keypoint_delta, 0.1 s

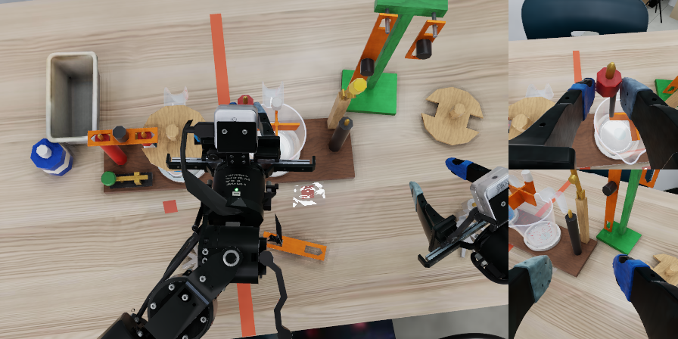R 219 625 148, -48 40 78, 85 -1 53, 48. L -11 605 226, 4 35 94, 100 -3 -3, 19. Camera 817, 0 97 25, 100 0 0

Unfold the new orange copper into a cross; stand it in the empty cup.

R500500500496500497504500502 L496524503483498501521497500
